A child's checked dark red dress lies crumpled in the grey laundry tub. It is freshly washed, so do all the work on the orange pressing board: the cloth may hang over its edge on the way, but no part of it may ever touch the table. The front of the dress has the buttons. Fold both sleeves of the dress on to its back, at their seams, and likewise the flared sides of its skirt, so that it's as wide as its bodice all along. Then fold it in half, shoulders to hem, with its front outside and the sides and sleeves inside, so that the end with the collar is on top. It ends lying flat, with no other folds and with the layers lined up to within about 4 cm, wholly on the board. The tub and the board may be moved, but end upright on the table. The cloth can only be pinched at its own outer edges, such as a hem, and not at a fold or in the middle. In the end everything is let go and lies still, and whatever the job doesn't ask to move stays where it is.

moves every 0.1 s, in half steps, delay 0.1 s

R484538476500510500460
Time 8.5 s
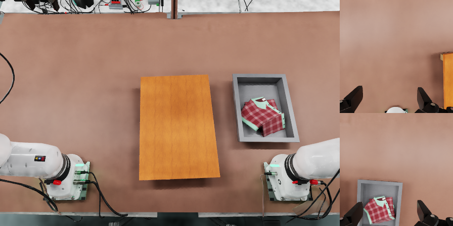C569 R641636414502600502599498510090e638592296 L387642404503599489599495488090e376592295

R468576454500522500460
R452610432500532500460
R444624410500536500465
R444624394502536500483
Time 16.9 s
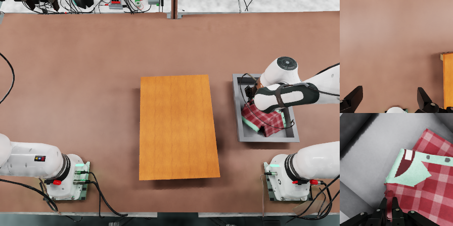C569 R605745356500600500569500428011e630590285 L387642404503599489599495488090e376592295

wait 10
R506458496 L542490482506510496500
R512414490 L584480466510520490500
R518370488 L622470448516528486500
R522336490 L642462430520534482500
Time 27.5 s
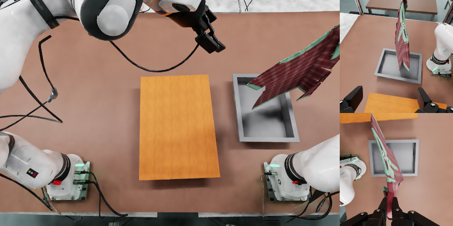C569 R617598350514599501500499600011e648590263 L533606343566574510515500401090e389590278

hold
hold
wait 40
L524532490500496494500
L550564482502492488500
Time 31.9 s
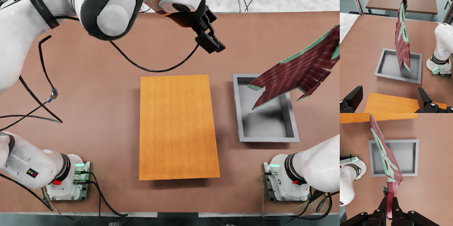C569 R617599350514599501500499600011e648590263 L533606343566574511515500401090e389590278

L568596470502490484500
L576614462502488484500
L576618460504488484500
L578614464504486486500
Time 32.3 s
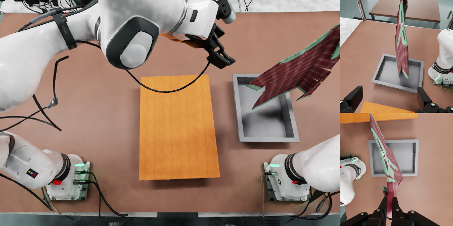C569 R617598350514599501500499600011e648590263 L543618339572568515521500402090e390590277

L582612468506486486500
L588608468506488484500
L592602472506492484500
L592600474504494486500
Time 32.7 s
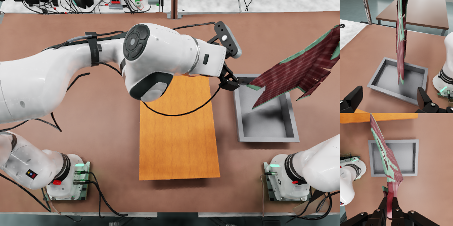C569 R617598350514599501500499600011e648590263 L553635334575561524530501405090e394592281

L592590484502496488500
L590580494502498490500
L590564506
L592550514
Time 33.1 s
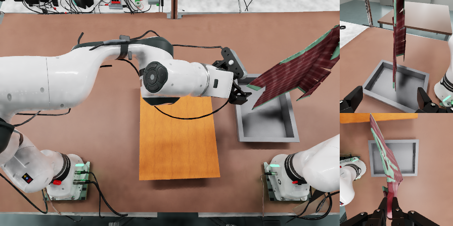C569 R617598350514599501500499600011e648590263 L563649331578556527533499406090e403596289

L574530514
L554514510
L536504504
L524498502
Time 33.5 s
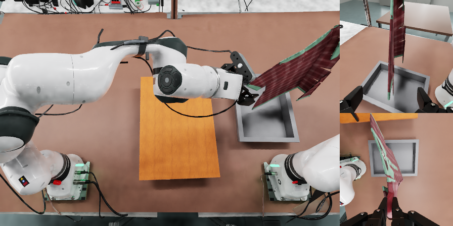C569 R617598350514599501500499600011e648590263 L570654333579556526533498406090e410600294

L518498498
L516500498
L516504498
L514506500
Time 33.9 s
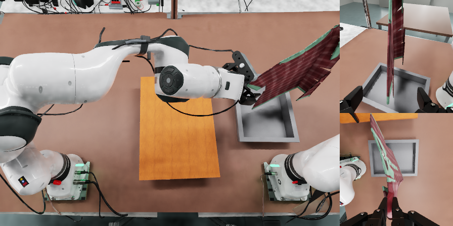C569 R617598350514599501500499600011e648590263 L572653333579555527533499406090e411600294

L510506502
L504506504
L500502504
L496500502
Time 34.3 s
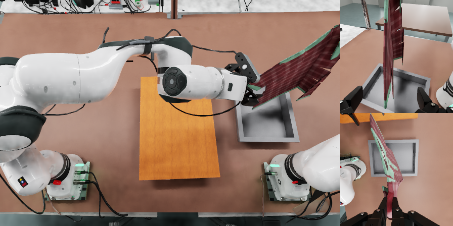C569 R617598350514599501500499600011e648590263 L574654333579555527532500405090e413601295

L496498500
L494498498
L494498498
L494498498
L494498498
L494498498
L494498498
L494498498500498502460
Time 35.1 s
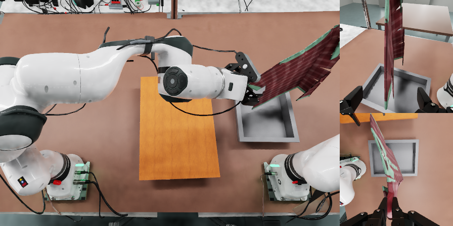C569 R617598350514599501500499600011e648590263 L574654333579555527532500405090e413602295

L494498498500498502460
L496498498500498500460
L496496498500500500460
L496498500500500500460
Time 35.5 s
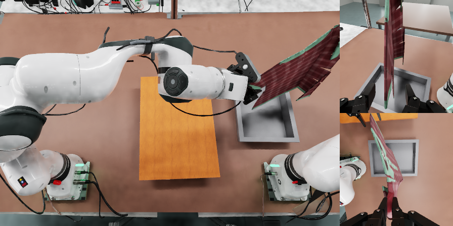C569 R617598350514599501500499600011e648590263 L574654333579555527533500406051e413602295

L496500502500500500460
L496502502500500500466
L496502502500500500483
L496502502500500500487
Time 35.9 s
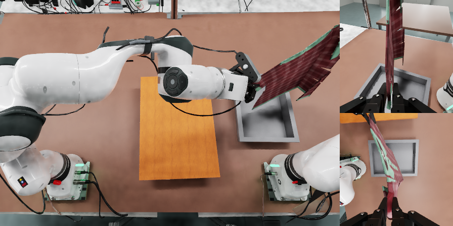C569 R617598350514599501500499600011e648590263 L574654333579555527533500406013e413601295

L496502502500500500487
L496502500500500500487
hold
hold
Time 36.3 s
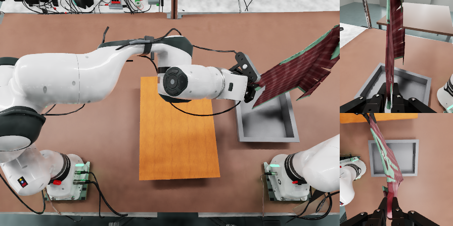C569 R617598350514599501500499600011e648590263 L573654333579555528533500406013e413601295

hold
hold
hold
hold
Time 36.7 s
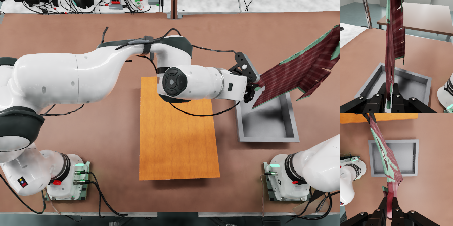C569 R617598350514599501500499600011e648590263 L573654333578555528533500406013e412601295

hold
hold
hold
hold
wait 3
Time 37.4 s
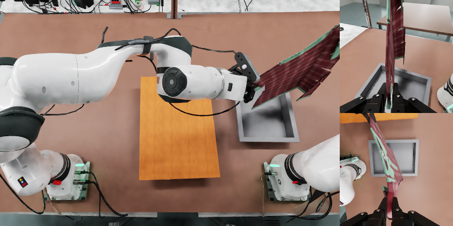C569 R617598350514599501500499600011e648590263 L573654333579555528533500406013e412601295

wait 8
R500494496498498504490 L498482506500508504490
R500490494498496506490 L492464514500514506490
R502486490496494510490 L486444522502522508490
R502484490496492512490 L478434532502524512490
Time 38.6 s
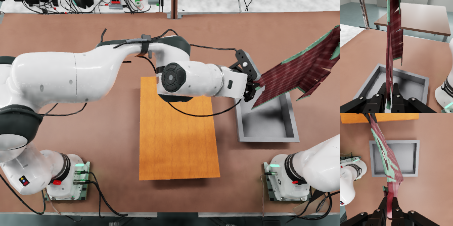C569 R617598349513599500498500600011e648590263 L573651333579556524529500404013e411601296

R502482488496492514490 L474420536504528514490
R500480486496492516490 L472408534502532516490
R490478482496490518490 L462396532502538516490
R482478480496490520490 L454386530500540518490
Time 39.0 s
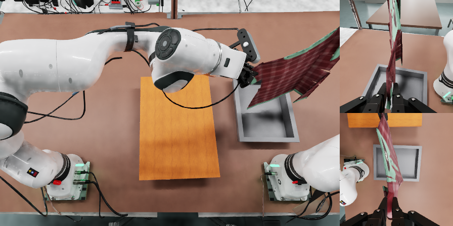C569 R617595347507600499494502600011e649590263 L568641339578561515517503402013e405600300

R462482478496490522490 L436390522498538518490
R446488478496492522490 L422396514496532518490
R426494480496492520490 L404412500496526516490
R412500482498496518490 L390426490498520518490
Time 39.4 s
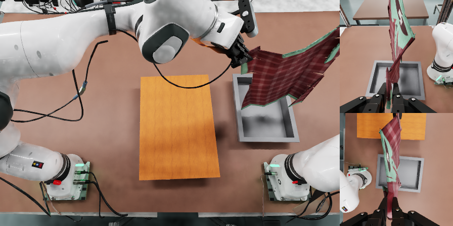C569 R612592344496600496488503599011e649590263 L559627343573569503501504400013e399598301

R400504486500498516490 L378440482500514520490
R392506488500500516490 L372448480504508522490
R388510486500500516490 L366452478506506522490
R388514484498500516490 L362458480508504524490
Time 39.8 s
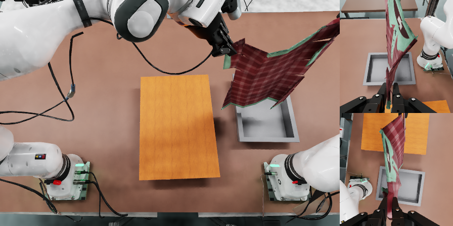C569 R598591341488599495484503599011e648590264 L543618341567574494492499400013e393594292

R384518482498502516490 L358464482512502524490
R382520478498502518490 L356462482512500524490
R380526470498502518490 L358462476510502520490
R380532462498500516490 L362466466508504518490
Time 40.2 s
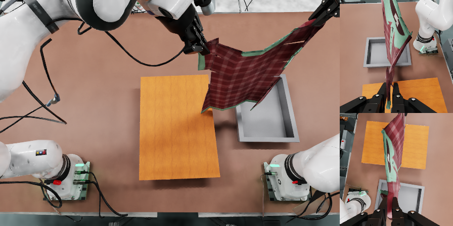C569 R581592340480598494482502598011e646589265 L523614338556583495492500400013e393591271

R380540450498502514490 L370480454504506514490
R380548440500502514490 L374494444502508512490
R382554432500502514490 L376506434502510510490
R386560424500502514490 L376514428502510510490
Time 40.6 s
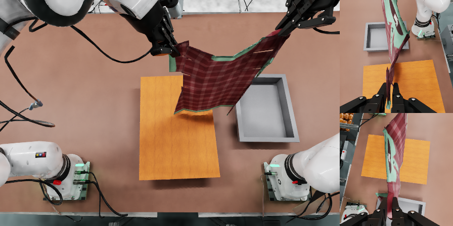C569 R563595335474596493480502598011e645589264 L503611333547588496491500400013e390592257

R394562416500502514490 L378518424502508510490
R400564412500502514490 L380520420502508508490
R412566408500504512490 L392526418502508508490
R422568406500504512490 L402532414502508506490
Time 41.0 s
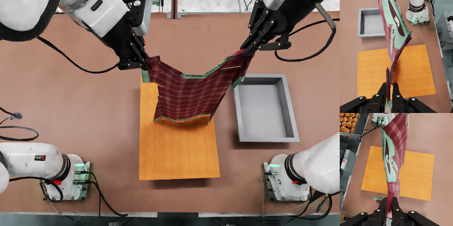C569 R544603326469595492477501597011e645590262 L484613324540592495490499401013e385596243

R446574400500506510490 L424546410502508504490
R464578396500506508490 L444558406502508502490
R490584390502506506490 L468570400502508500490
R508588386502506506490 L484578394502508498490
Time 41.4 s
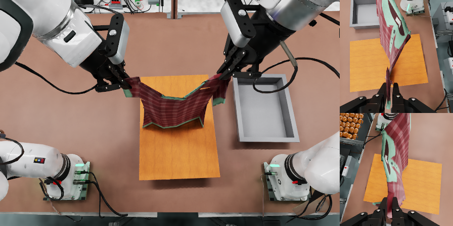C569 R532611314466594491476501597011e646590257 L473618312536593495489499401013e380601231

R520586382502508506490 L494576390502508496490
R528582380502508506490 L500570390502506494490
R530568378504508504490 L506556386504504494490
R530556376504508504490 L510542384504500494490
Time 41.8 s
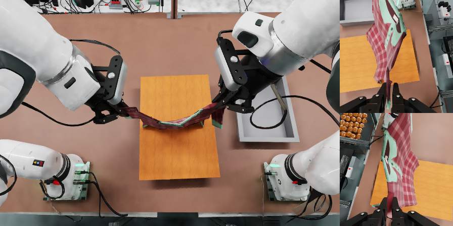C569 R531621298466593490476502597011e653593249 L470628296535593493486498401013e374610219

R528536372504508506490 L512524380504500494490
R526524370502508506490 L512512374504500494490
R526512372502508506490 L512500372
R526506376502508506490 L508494370
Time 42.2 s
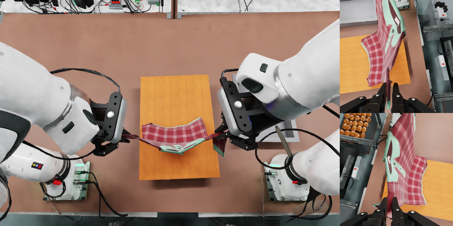C569 R532625280466594490476501597011e660597242 L471632279536593495487500401013e367618211

R526498382502508506490 L508488374
R528494386502508504490 L508480378
R530486392502508504490 L510470382
R530476394502506502490 L512464384
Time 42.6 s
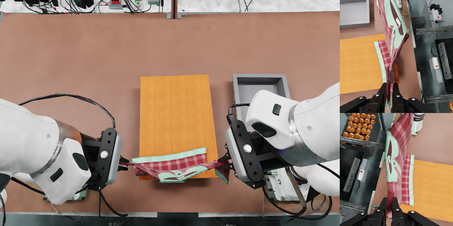C569 R532623262465593491476500597011e664601238 L471630262537593496487501401013e361625207

R528468394500506502490 L514460384
R526464394500506502490 L514460384
R522474426500506502490 L512472414
R522486460500506502490 L510484446
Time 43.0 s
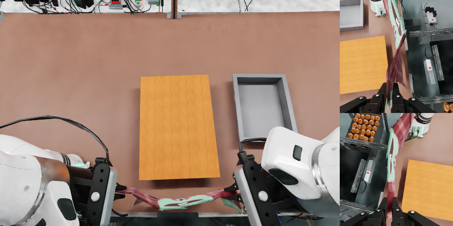C569 R533618246464593492476500597011e666602236 L472624247538592496488501401013e359627206

R520498486500508502490 L508494472
R520504498498508502490 L508500484
R520504498498508502490 L508500490
R520504498500508502490 L508500494
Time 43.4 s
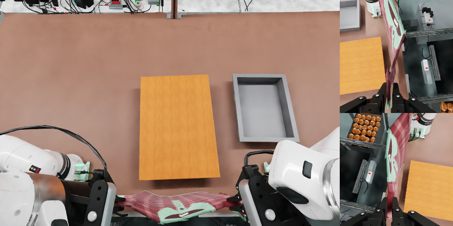C569 R533617243464593492477499597011e666603236 L472623242538592495486500401013e359627206

R520504498 L506498500
R518506500 L504498502
R514506502
R510508504
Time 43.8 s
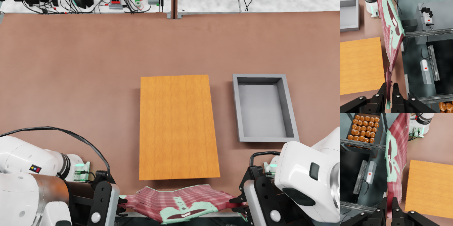C569 R535616242464593493479500598011e667603235 L473623241537593495487500401013e360627206

R502506504
R496504502
R492502502
R492498500
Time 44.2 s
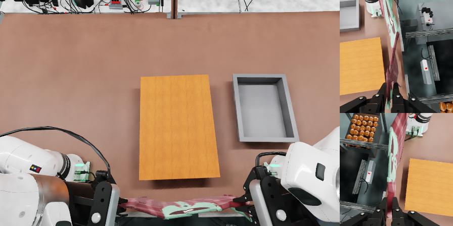C569 R537618243464593493480499598011e669605234 L474623241537593495486500401013e360627206

R492498500
R492498500
R494498500
R496500498
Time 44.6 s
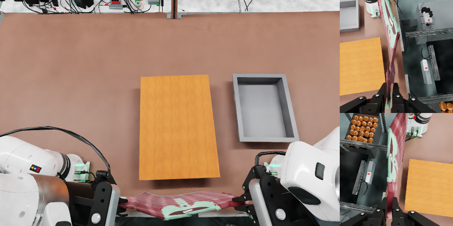C569 R536617243463593493480499598011e669605234 L474623241537593495486500401013e360627206

R496500498
R496500498
R496500498
hold
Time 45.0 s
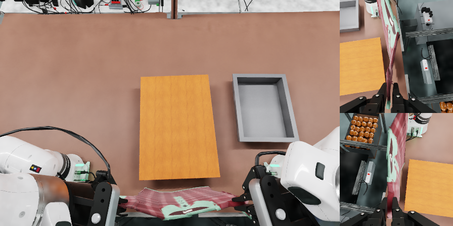C569 R536617243463593493480499598011e669605234 L474623241537593495486500401013e360627206

hold
hold
hold
hold
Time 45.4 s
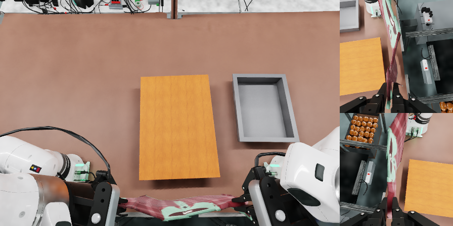C569 R536618243463593494480499598011e669605234 L474623241537593495486500401013e360627206

hold
hold
hold
hold
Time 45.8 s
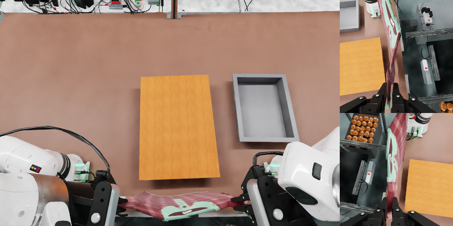C569 R536618243463593493480499598011e669604235 L473623242537593495486500401013e360627206

R500496500
R500496500
hold
hold
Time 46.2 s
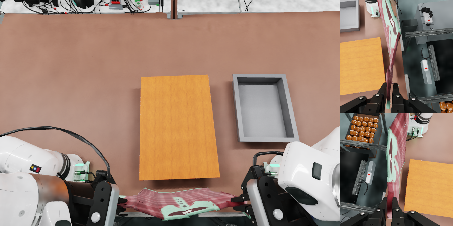C569 R536618243463593493480499598011e669604235 L473623242537593495486500401013e360627206

hold
hold
hold
hold
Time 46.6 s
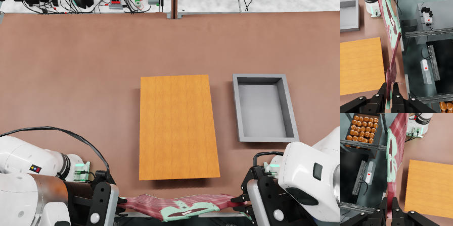C569 R535617243463593493480499598011e668604235 L473623241537593495486500401013e360627206

hold
hold
hold
hold
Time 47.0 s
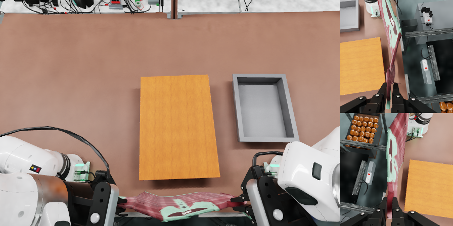C569 R535617243463593493480499598011e668604235 L473623241537593495486500401013e360627206

hold
hold
hold
hold
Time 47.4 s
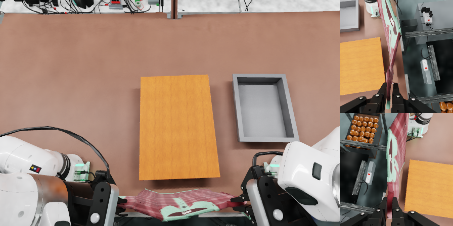C569 R535617243463593493480499598011e668604235 L473623241537593495486500401013e360627206

hold
hold
hold
hold
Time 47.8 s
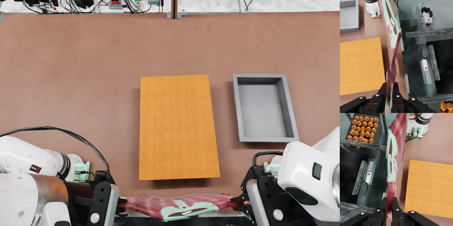C569 R535617243463593493480499598011e668604235 L473623241537593495486500401013e360627206

hold
hold
hold
hold
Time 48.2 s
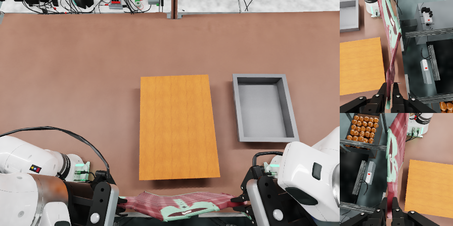C569 R535617243463593493480499598011e668604235 L473623241537593495486500401013e360627206

hold
hold
hold
hold
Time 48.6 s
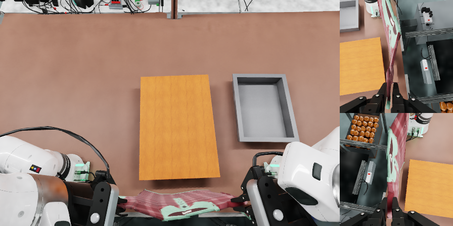C569 R536617243463593493480499598011e668604235 L473623241537593495486500401013e360627206

hold
hold
hold
hold
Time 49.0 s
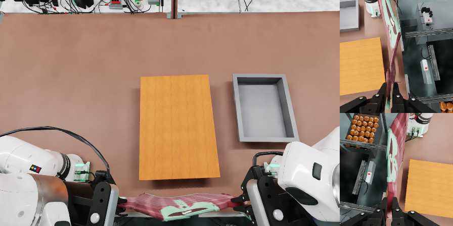C569 R536617243463593493480499598011e668604235 L473623241537593495486500401013e360627206

hold
hold
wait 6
R504494532 L502494534
R506490566 L504490566
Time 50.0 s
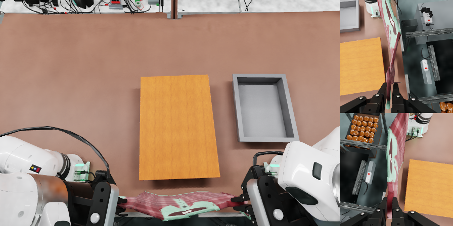C569 R536617243463593493480499598011e668604235 L473623242538592495486501401013e360627206

R508484594 L506484596
R506486608 L508482614
R502488610 L510480618496502506490
R498490608 L512478616496502506490
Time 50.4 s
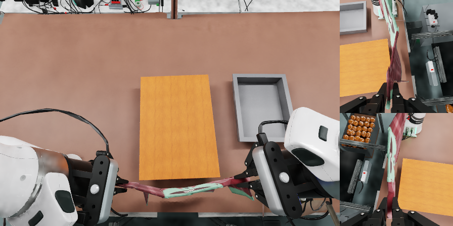C569 R538614256463593494480498598011e668603237 L474621254540592497487503401013e362625207

R496490602 L510476612496502506490
R494486598 L508472606496502506490
R492480594498502498490 L504468600498500506490
R490476594 L504464598498500506490
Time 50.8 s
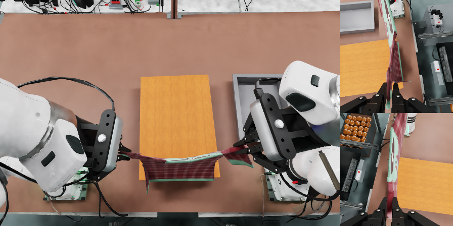C569 R539612273463593494480499598011e665600241 L474620270539592496488501401013e367618212

R490482564 L504470568
R488488536 L506476542
R490494510 L506482518
R492496498 L504486508
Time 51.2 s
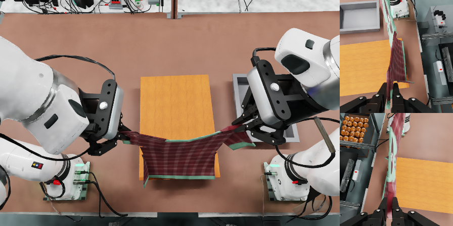C569 R538610283463593493481500598011e662598244 L474617280539592495488500401013e369612216

R494498496 L502490506
R494498498 L500492506
R494500498 L502494504
R496500500 L502496502
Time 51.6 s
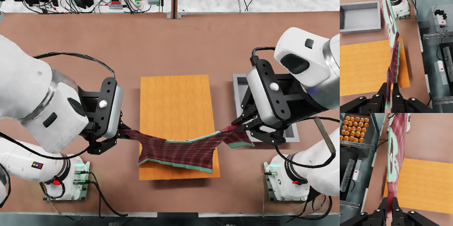C569 R538610282463593493481500598011e662597244 L474616281539592497488501401013e370612217

R496502502
hold
hold
hold
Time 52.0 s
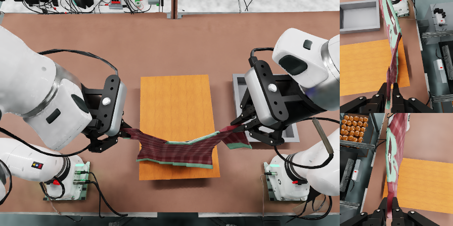C569 R537610282464593493481500598011e661597244 L475615281537593495487500401013e370610219

hold
hold
hold
hold
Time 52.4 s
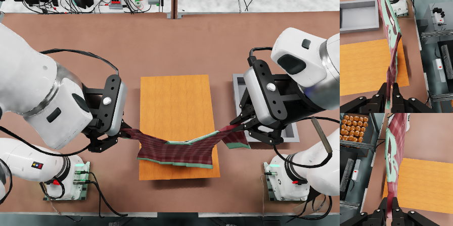C569 R537610283464593493481500598011e661597244 L475615281537593495487500401013e370610219

hold
hold
hold
hold
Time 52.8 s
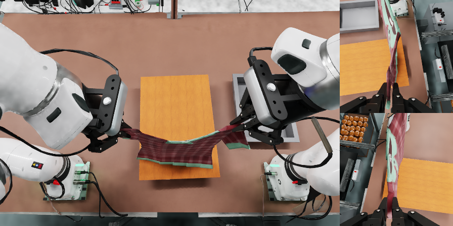C569 R537610283464593493481500598011e661597244 L475615281537593495487500401013e370610219

hold
hold
R498532522498502500490 L496534524498496500490
R494566548494504498490 L492568548496496500490
R492598572492506498490 L490600568494494500490
